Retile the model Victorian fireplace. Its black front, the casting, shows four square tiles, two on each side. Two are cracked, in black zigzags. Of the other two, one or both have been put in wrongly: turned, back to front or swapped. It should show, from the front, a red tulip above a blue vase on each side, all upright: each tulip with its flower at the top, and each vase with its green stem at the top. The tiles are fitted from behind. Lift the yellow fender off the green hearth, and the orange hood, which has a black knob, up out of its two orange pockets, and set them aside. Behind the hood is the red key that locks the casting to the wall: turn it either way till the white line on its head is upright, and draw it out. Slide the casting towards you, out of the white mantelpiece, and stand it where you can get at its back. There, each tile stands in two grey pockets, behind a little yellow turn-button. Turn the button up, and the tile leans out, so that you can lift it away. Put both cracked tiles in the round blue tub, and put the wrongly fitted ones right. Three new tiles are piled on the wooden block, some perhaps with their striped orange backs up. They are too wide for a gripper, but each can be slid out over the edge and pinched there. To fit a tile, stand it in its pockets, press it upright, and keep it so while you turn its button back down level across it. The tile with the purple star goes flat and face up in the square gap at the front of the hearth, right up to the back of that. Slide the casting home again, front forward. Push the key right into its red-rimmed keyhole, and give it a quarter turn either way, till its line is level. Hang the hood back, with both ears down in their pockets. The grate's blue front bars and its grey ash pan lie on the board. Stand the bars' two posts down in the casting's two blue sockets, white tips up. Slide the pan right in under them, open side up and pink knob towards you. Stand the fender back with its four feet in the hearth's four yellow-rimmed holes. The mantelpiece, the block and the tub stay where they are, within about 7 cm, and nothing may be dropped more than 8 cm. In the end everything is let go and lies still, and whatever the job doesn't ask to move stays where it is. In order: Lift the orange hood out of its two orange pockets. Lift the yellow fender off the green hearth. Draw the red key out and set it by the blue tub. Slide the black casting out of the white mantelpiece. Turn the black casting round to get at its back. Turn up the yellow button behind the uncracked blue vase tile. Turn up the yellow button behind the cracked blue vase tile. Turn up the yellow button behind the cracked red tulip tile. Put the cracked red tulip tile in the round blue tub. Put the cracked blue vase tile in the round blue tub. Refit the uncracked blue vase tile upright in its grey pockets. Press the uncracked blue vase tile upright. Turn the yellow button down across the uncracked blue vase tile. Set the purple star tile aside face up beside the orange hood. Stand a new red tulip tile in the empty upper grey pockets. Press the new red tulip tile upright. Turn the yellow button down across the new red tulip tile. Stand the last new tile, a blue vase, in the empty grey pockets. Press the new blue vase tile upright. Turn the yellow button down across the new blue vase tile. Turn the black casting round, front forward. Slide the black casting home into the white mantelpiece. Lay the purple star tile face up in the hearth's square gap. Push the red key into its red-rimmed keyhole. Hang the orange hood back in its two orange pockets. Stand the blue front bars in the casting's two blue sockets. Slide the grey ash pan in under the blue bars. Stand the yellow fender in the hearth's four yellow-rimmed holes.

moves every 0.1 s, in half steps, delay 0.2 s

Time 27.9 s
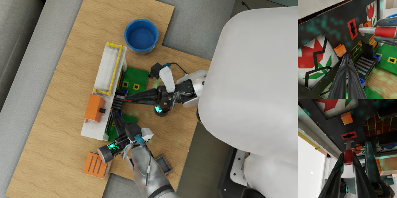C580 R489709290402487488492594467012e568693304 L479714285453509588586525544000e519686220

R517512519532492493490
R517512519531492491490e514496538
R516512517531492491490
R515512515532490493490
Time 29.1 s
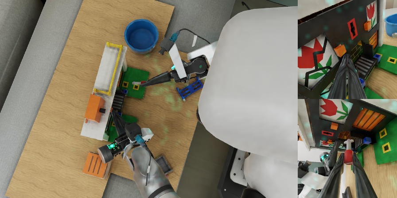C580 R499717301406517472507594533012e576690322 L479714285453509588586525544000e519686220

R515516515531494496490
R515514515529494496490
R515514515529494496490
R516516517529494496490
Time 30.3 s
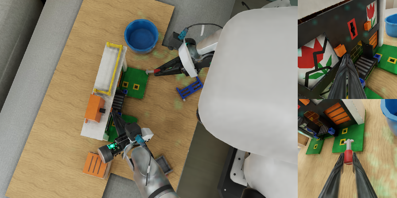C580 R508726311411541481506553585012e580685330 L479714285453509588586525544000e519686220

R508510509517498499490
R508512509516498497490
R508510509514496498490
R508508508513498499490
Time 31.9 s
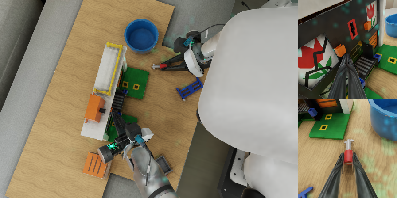C580 R513732317413548491502523597012e581684331 L479714285453509588586525544000e519686220

R501506497
R501506497
R500506500
R500506500502500499490
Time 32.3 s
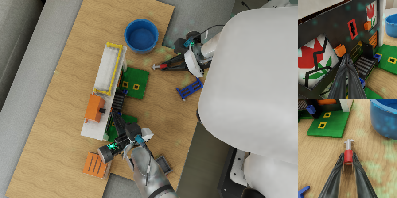C580 R513733317412547491501522598012e580685331 L479714285453509588586525544000e519686220

hold
hold
hold
hold
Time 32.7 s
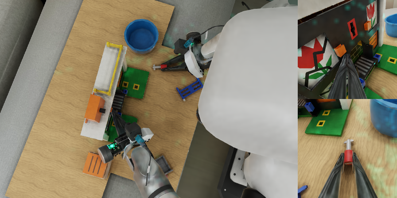C580 R513734317413548491501521598012e580685330 L479714285453509588586525544000e520686219

hold
R500500500500500500514 L512500497
R500500500500500500507 L521500493
L522500486497498499500
L521498482
R509496501 L519498479499496498500
R518490501 L514498477500496496500
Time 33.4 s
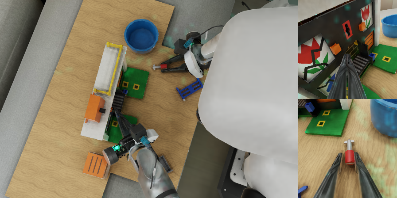C580 R513734317413548491501521598019e580685330 L483713283452509587586525544000e521686216

R517486499 L511496476500496494500
R509484496502502499500 L511494474500496496500
R495488493504506498500 L511496474500496496500
R485490491504506498500 L511496474498496496500
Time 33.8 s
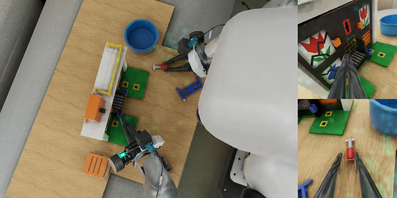C580 R515732317412547492502520598019e582684331 L486712279450510586586522547000e523686210

R479490487503504501500 L512494473498496496500
R479490485503504501500 L512494473500496494500
R480490483504504498500 L511496474500496494500
R480490483504504500500 L511494474500496496500
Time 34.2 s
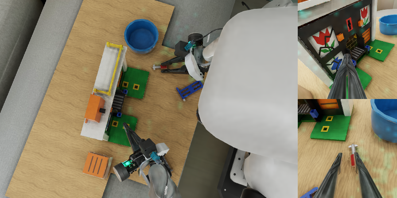C580 R512730315413548497506517598019e581684331 L488711274449512585585520549000e525684204

R478490483 L512494473500496496500
R478490483502504499500 L512494473498496494500
R479490485504506498500 L511496474498496494500
R483490485 L510496478
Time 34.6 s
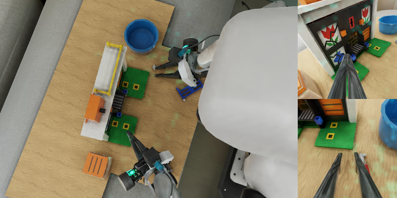C580 R509729312413549500509515599019e578686329 L490710269447513584584517551000e527683199

R483492485503502501500 L510496478500496496500
R482492484504504500500e492512477 L511494476500494496500
R480492483e493514473 L512494473500496496500
R482494484501506497500 L512494473500496496500
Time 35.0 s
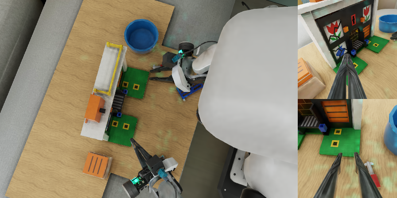C580 R504726309413549505512511599019e575687326 L493709264445515582583514553000e528680194

R483494485504506498500 L511494474498496496500
R480492484504504500500 L513494475500496494500
R480492484 L513492475500496496500
R483492485502502499500e495510472 L510494478498496496500
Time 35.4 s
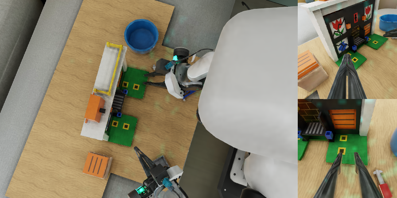C580 R500725306413549510516509598019e572690322 L495707258443517580582511556000e530677190

R484494487504504498500e496512465 L510496478498496496500
R486498487501506497500 L511494476500496496500
R483494485502506499500 L511494474500496496500
R479490485504504500500 L511494474500496496500
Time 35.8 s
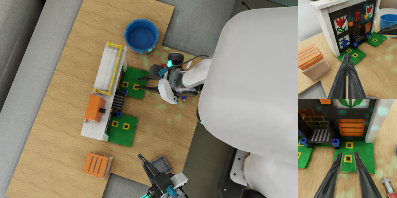C580 R496723303414549513518506598019e570691317 L497706254441519579581508558000e532673186

R480492484504504498500 L513494475500498494500
R483492485e493506462 L512494477498498496500
R483494485502502499500e497506458 L510494478498496496500
R489500489501506497500 L509496481
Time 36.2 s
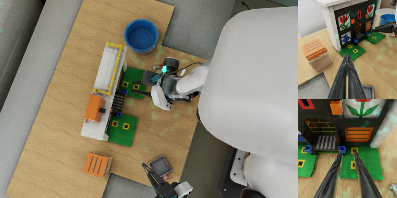C580 R492721300414549517521503598019e566691313 L500705248440521577580505560000e533669183

R492498491 L507496486499498498500
R489498494 L505496487501498497500
R488500497502502499500 L507496486501498497500
R488500497e494500474 L507498486
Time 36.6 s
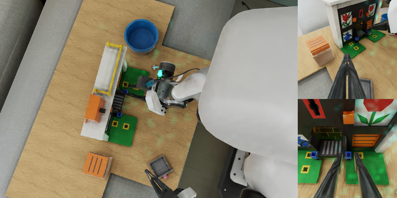C580 R489721298415549520523502597019e564692307 L501704245439522576579504562000e533666181

R490500496e498500475 L506498489498498496500
R495508498 L504498490
R494506500 L505496491
R493504503 L505496491
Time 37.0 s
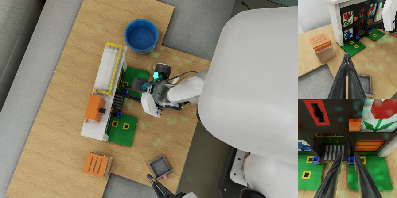C580 R487721297415549521524501597019e563692304 L502703242439524575578502563000e533663180

R493504503 L505498491499498498500
R494502500 L503498492
R494502500 L504498494
R494502502 L502498495
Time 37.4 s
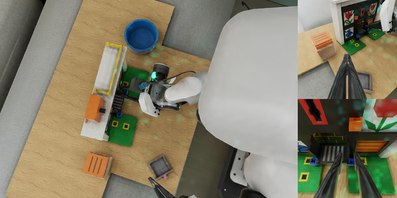C580 R485722297416549521524501597019e561691303 L503703241438524575577502563000e533661179

R494502502 L502498495501498497500
R496502500 L504498494e509498496
R496502500 L504498494
R494504502 L505500496
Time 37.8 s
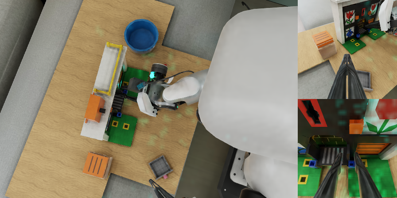C580 R484722298416549521524501597019e560691303 L503702239438525574577501564000e533660179

R494502502 L503498497
R496502502 L505498496
R496502500 L505498496499500498500
R494502500 L504498494
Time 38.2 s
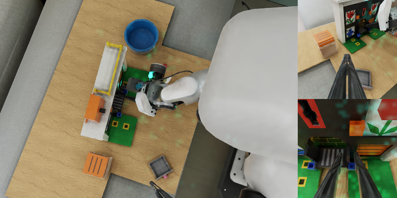C580 R483723298416549521524501597019e559691303 L504702238438525574577501564000e534660178

R494502502 L502498495
L501500497499498498500
hold
hold
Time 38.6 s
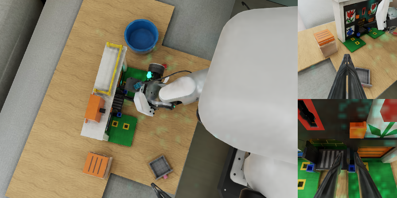C580 R483723298416549521524501597019e558690302 L505702237438525574577500564000e534658178

hold
hold
R500500500500502500481
R500500500500502500481
R500500500500500500494
